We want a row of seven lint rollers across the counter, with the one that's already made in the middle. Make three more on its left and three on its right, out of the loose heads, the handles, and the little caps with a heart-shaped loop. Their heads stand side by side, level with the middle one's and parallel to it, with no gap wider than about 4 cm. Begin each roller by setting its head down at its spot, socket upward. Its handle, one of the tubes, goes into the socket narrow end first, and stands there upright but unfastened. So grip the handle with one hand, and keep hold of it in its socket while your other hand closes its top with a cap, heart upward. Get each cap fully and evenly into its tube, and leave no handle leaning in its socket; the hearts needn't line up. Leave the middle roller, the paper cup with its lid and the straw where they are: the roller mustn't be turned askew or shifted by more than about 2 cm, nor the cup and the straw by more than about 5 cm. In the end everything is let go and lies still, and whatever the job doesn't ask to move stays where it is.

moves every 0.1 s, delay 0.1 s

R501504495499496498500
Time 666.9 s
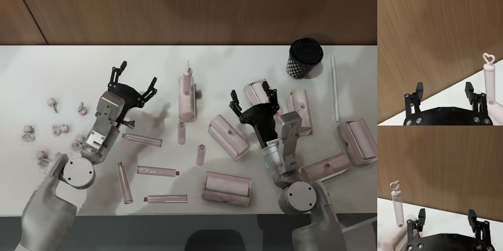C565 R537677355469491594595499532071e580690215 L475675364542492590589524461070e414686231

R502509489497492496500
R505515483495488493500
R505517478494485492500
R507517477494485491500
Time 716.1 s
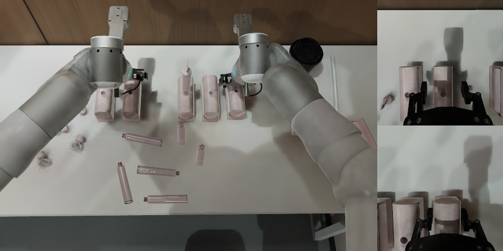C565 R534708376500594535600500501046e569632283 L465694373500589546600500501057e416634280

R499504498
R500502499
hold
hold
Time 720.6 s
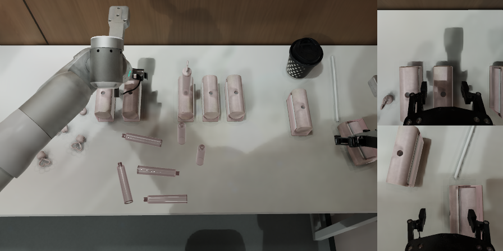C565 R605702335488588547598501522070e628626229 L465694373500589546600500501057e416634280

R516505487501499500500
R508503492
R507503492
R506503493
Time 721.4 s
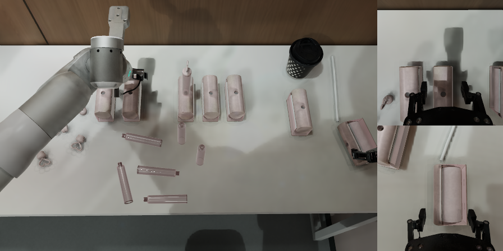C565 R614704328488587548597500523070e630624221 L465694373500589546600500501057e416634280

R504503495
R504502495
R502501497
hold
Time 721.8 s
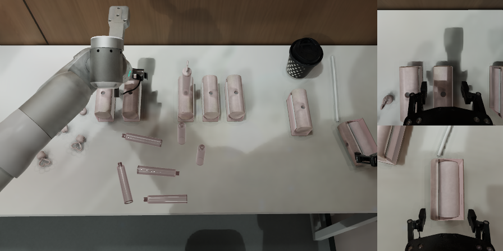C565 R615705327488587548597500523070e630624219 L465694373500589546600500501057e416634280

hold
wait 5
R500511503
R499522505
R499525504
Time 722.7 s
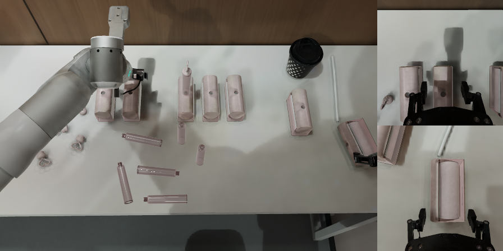C565 R615707327488586549597501524070e630624220 L465694373500589546600500501057e416634280

R500521504
R501511503500500499460
R501504501500500499460
R501500501500500500460
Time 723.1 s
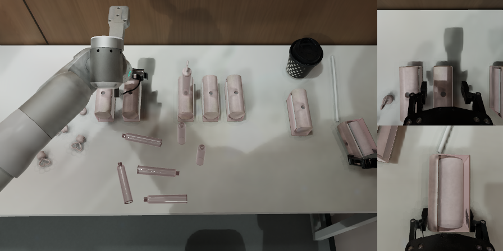C565 R615714328488587548597500524062e629626223 L465694373500589546600500501057e416634280

R501500501500500500460
R501500501500500500460
R496489503 L504492496501504500500
R491478505500501502490 L507483493502508499500
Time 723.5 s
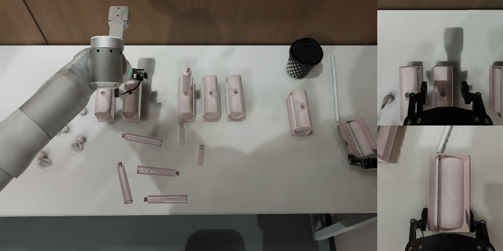C565 R615714328488587548597501524062e629626223 L466694372500589546600500500057e415634279

R479473511502501506490 L505482495502506499500
R473475515504502509490 L502486498502504500500
R468479514503502509490 L503489497501504500500
R479485511502501505490 L501492499
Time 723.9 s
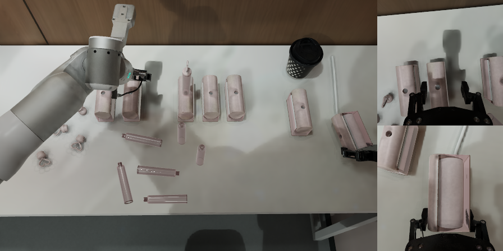C565 R606707331481585549597509521062e629625224 L468689370505588547600500491057e413633278

R478484510502500506490 L501492499501501499513
R472482509502502509490 L502491497501502499513
R466478510503502511490 L502489497501503499508
R478484508503501507490 L500492499
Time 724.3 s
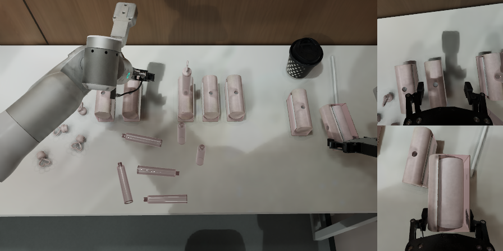C565 R594701334472581551596522519062e629626226 L470686368507588548599499487069e411632278

R478485507503501506490 L501492499501502500500
R470482506503502509490 L502491498501503500500
R464480506503501511490 L503489497501503499500
R478487504503501507490 L500492499
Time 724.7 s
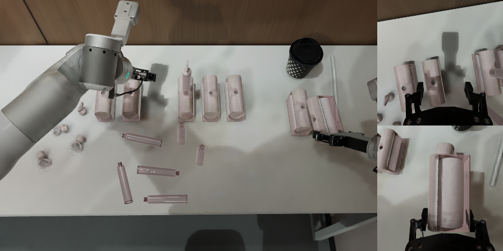C565 R585697336465576554594530517062e629626226 L471683367509587548599499483069e410631278

R477489503502501507490 L500492499501502500500
R470489501502502509490 L502491498501503500500
R464488501502502511490 L503489497502503499500
R476493500501501507490 L501493498
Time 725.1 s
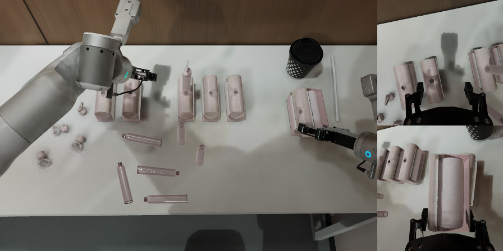C565 R572692338456568558589543516062e629626227 L472680366511587549598499479069e409630277

R477494500501501507490 L500493498501502500500
R469491500501503510490 L501491498501503500500
R462491499501503511490 L502489498501503499500
R475495499501501507490e498508503 L500492499
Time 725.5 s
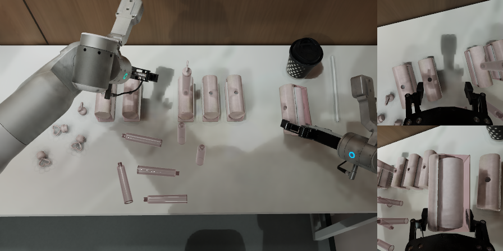C565 R563689338452563561584552514062e628627228 L473678365513586549597499476069e408629277

R475496498501501507490e498509503 L501492498501501500500
R469495498500503510490 L502491497501502500500
R461494496500502512490 L502490497502503499500e494490497
R476495498501501507490 L500492498e495490498
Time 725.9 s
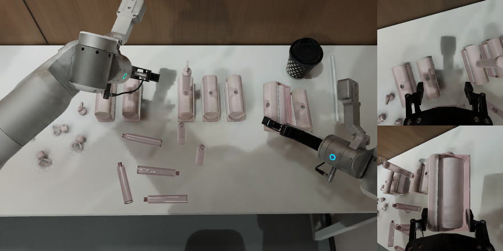C565 R549687338446554564576564511062e627630231 L474675363516585550596498472069e406628276

R476496497500502507490 L499493498501502501500
R469494498500504510490 L502492497501503500500
R460494495500503511490 L502491496501503500500
R475497496500501507490 L500493498
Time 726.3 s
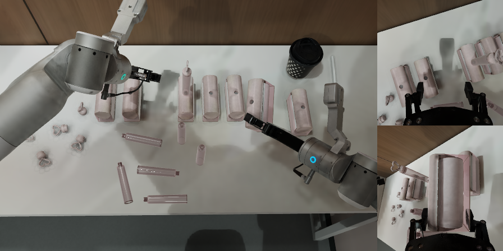C565 R538684338443546568568573508062e626633234 L475672362518585550595499469069e405625275

R475497496500501508490 L501492498501502500500
R470494498500504510490 L502491497501503499500
R460494494500503512490 L502489496501503499500
R475496495500501507490e493517506 L500492498e496489498
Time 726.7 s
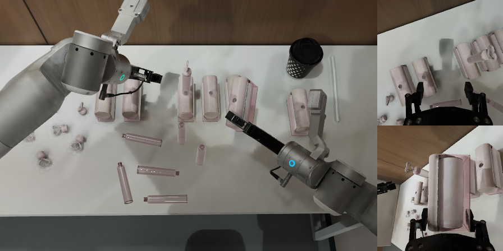C565 R526683338441537571558581506062e623637239 L476670360520584550594498465069e404624275

R475496495500501507490e492519505 L501493498501501500500e496488498
R470493498500504511490 L500492497501502500500
R461493495499504513490 L502491496501503500500
R476495497500502507490 L500494498
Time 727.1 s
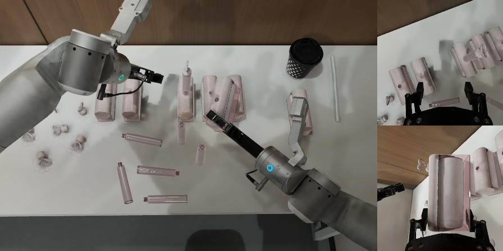C565 R515681337440529574547588503062e619645243 L477667359522584550593499462069e403621274

R476495497500501507490 L502493497501502499500
R471493500500504511490 L502491496501503499500
R463492498499504512490e476533509 L502490496502503500500e496489497
R464493500499504512490e472536508 L503490496502503500500e496487497
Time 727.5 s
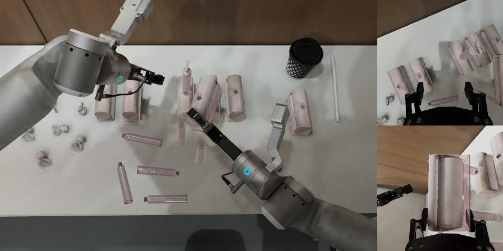C565 R505679337440523576538593502062e613651247 L479665357524583550591498459069e402621274

R464495503499505513490 L502492495501503500500
R465495503500505512490 L502492495501503500500
R466493505500505511490 L502494495501503500500
R470495507499505510490 L503494496
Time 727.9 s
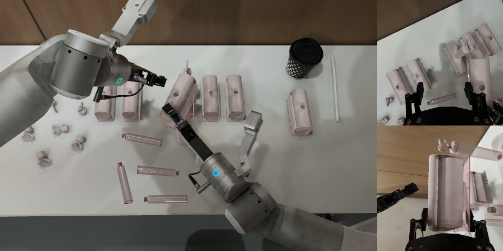C565 R489677339443512581519598499062e600665252 L480662354527583550589499454069e401617273

R475495507500504508490e469523501 L502495497501502500500e498490498
R481496506500503506490e474520498 L501495498e498488497
R490499504499502504490 L498497499
R492497505500502503490 L500498499500501500500
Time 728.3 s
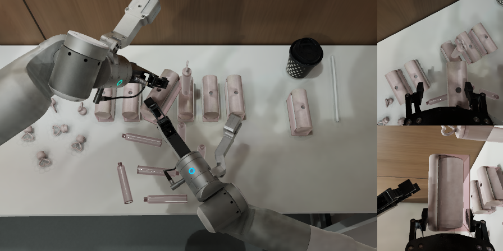C565 R481675341445508583511599498062e590672253 L481661353528582550588500452069e400615272

R492496506501503504490 L500499499
R491496505501502504490 L500498499
R493498504500502503490 L500498500
R494496505 L500498500501501500500e499490498
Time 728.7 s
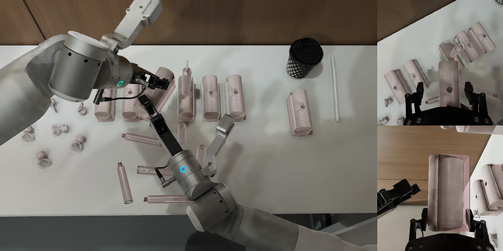C565 R478675342448505585507600498062e585674254 L482661352528582549587500451069e400614272

R494496504500501502490 L500499500e499489497
R495496505500502503490 L498498500
R495495504501502503490 L498499499
R497498502
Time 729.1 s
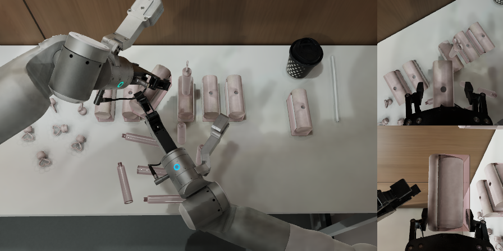C565 R475674344449503586503600498062e582675254 L483660352529582550587500450069e400612271

R500499502 L498499501
R501499501 L498499501
R501498501 L498499501
R501498501
R501498501
hold
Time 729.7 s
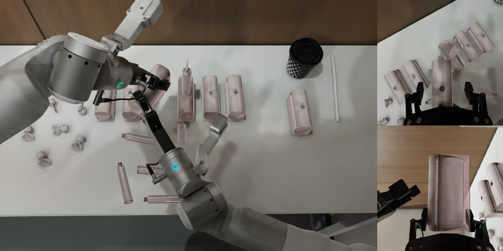C565 R475674344450503586503600498062e581676254 L482660352529582550587500450069e400612271

hold
L502508506499501500500
L505517512498501500500
L509525513
L510527513
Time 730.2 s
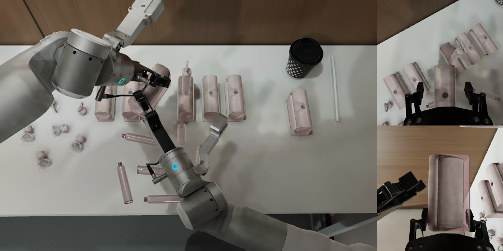C565 R475674344450503586502600498062e581676254 L483665356529582549587500450069e402613273

L509523510
L507519507e509500506
L505510503499501500460e505497503
L501503501499501500460
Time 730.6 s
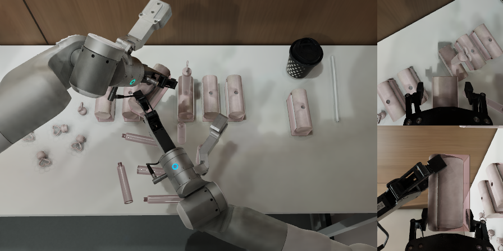C565 R475674344450503586503600498062e581676254 L486672360529583548586499450057e406615276

L502499500500500500460
L501500500500500500460
L501500500500500500460
L501500500500500500460
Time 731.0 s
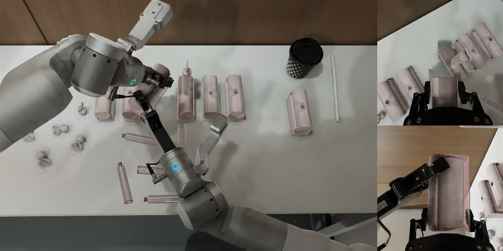C565 R475674344450503586503600498062e581676254 L486672360529583547586498449046e406615276

R499500500500500500514
R499500500500500500510
R500500500500500500508
hold
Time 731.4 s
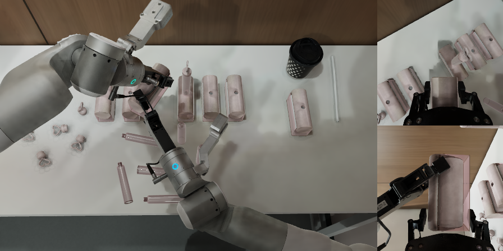C565 R475674344450503586502600499069e581676254 L486672360529583548586499450046e406615276

hold
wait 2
R505500491 L502500504
R510500483 L503500507
R515503479499499498500 L504500512
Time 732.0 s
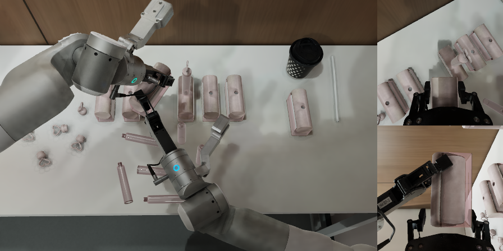C565 R477672342450502587502600499070e583675254 L487672361529583548586498450046e407615277

R517504480498499498500 L504501515
R526506491498497492500 L498506515500497500490
R532510500497495486500 L492511513500494500490
R526503506499497489500e525485497 L492510508500495500490e504497502
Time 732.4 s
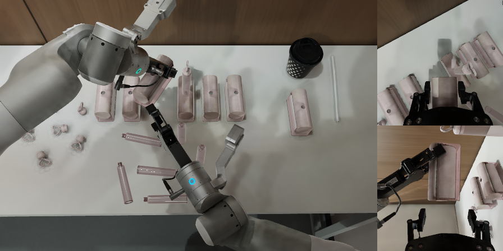C565 R487676336447511584513599495070e594671250 L487674367528583549588498453046e411615279

R525500509499497490500e521485497 L495510506500495500490e504497502
R530506509497496487500 L494509509500494501490
R528503511499497488500 L495508507500495500490
R526500511500497488500 L496510506500495500490
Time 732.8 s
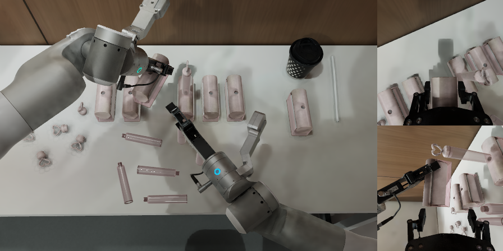C565 R496678339445521581527596493070e603664249 L485677370524583551591498459046e413616279

R530506511498496485500 L495512507500493500490
R527503511498497489500 L497510505499495500490
R527502511498497489500e512489495 L497511504499495500490
R532508511498496485500e512488495 L496511506500494500490
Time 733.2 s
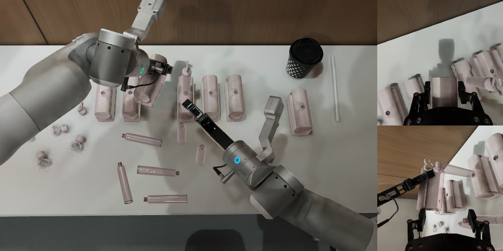C565 R506680341445534576544589492070e610657248 L484680372521583552594498467046e415618280

R529506511499499488500 L497510504500495500490
R528505510498498488500 L498511504500495500490
R531506510497496486500 L498512505500494500490
R530504511498498489500 L499511503500495500490
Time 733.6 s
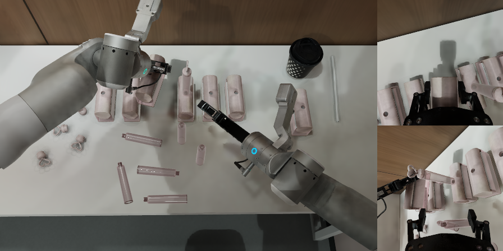C565 R519684344449549571563577491070e614652247 L483685375516582554597497476046e417620281

R529504509498498489500 L499511502500495500490
R534507509497497485500e505493498 L499513503500494500490
R530504509498498488500e503496498 L500512503499495500490
R529503509498498489500 L500512502499496500490
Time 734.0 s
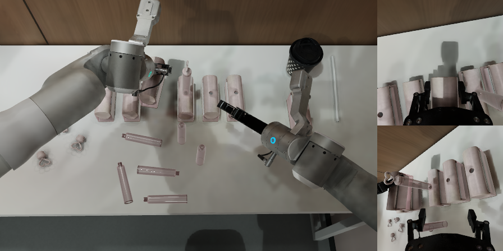C565 R529687346455559567574567491070e616648246 L483688376512582555598497482046e419623282

R534508507497497486500 L500513503500495500490e506515501
R530503509498498488500 L500512501500495500490e505515501
R530504507498497488500 L502514500500495500490
R534506507497497486500 L501514501500495500490
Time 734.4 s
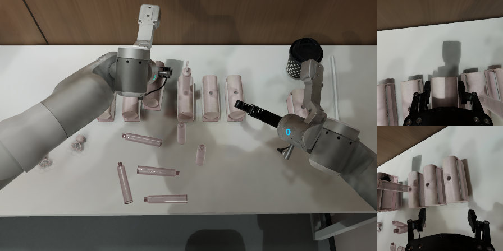C565 R541690348463570561586551493070e617644247 L482694377507582556600497491046e422628283

R531504507498498488500 L502513500500497500490
R529503507498498488500 L500514500500497501490
R535505506496497486500e498498504 L499517500500496502490
R529503507497498489500e497500504 L500516499500497502490
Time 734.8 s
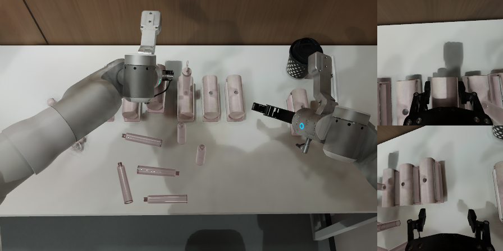C565 R555693349475580555594533495070e617642248 L483699377504582557600498496046e425630283

R528502507498498489500 L501515499500497501490
R530504505497497487500 L500515499501497501490
R528502506497498488500 L500515498
R522501504497498491500 L500512498
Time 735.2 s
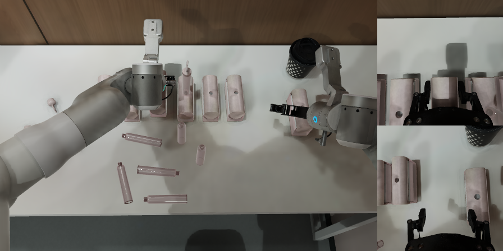C565 R566695351487586550599517497070e617641250 L483705377501582557600499500046e427633283

R518500504498498492500 L500508500
R517500504499499493500 L499506500
R512500503499499495500 L499505500
R511500502499499495500 L499504500
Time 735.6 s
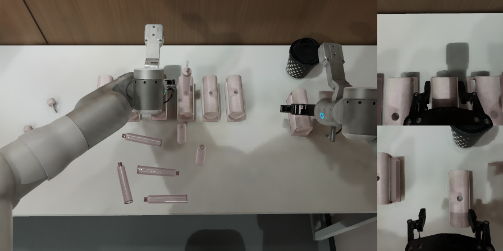C565 R572696351493588547600509499070e616640251 L483707377501582557600499500046e427635283

R509500502499499496500 L500504500
R509500502499499496500 L500504500e503506499
R509499502499499496500 L500503500
R508499502499499496500 L500503500
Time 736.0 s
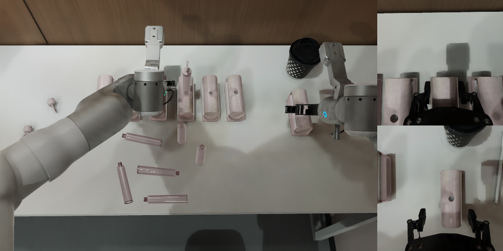C565 R575696352497589546600503501070e616639252 L483708377501582558600500499046e428636283

R507499502
R504499502
R502498501e501494501
R501498501e501494501
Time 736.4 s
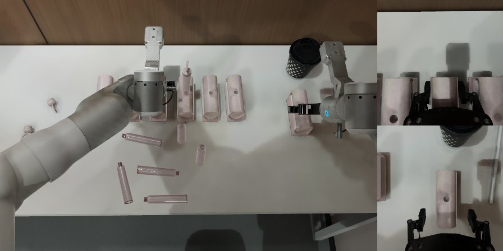C565 R577697352499589545600501501070e615639253 L483709377501582557600500500046e428636283

R502497501
R502498501
hold
hold
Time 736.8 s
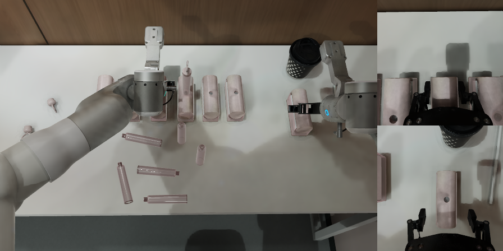C565 R577696352499589545600500501070e615638253 L483709377501582557600499499046e428636283

hold
hold
hold
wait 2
L500500500500499501514
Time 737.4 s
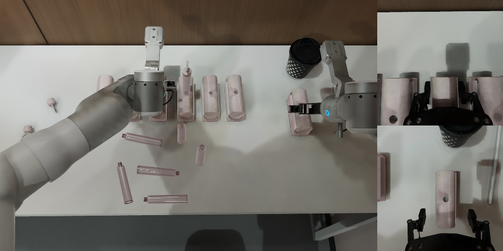C565 R577696352499589545600500501070e616638253 L483709377501582557600499499046e428636283

L500500500500499501507
L500500500500500500505
hold
hold
